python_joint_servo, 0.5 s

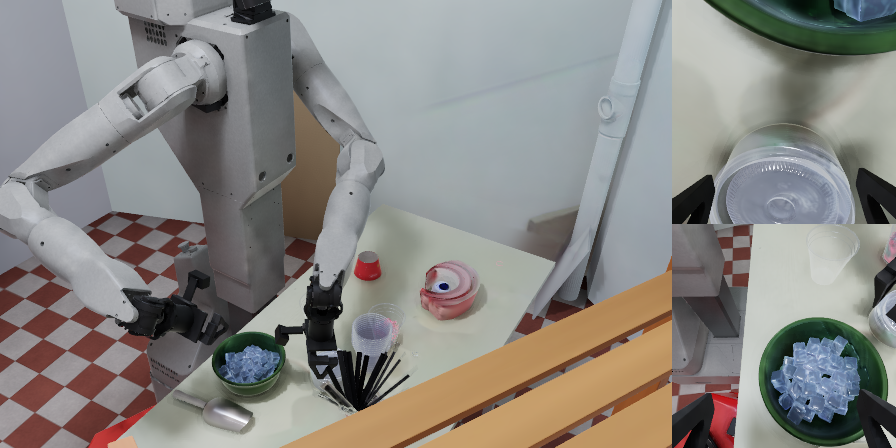R joints 45 -50 -31 109 -16 10 87, 270 -431 200, 1 76 -64, 100 -1 0, 89. L joints 53 -7 -87 -59 -27 18 75, 465 -288 59, -7 -5 -100, -65 76 0, 89. Camera 1080 -1144 1175, -45 69 -56, 84 55 0
right.servo_j([0.785, -0.871, -0.550, 1.894, -0.281, 0.178, 1.514])
right.gripper.move(0.089)
left.servo_j([0.918, -0.121, -1.525, -1.022, -0.468, 0.322, 1.308])
left.gripper.move(0.089)

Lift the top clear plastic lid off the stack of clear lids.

right.gripper.move(0.090)
left.servo_j([0.919, -0.140, -1.526, -1.009, -0.470, 0.326, 1.307])
left.gripper.move(0.090)
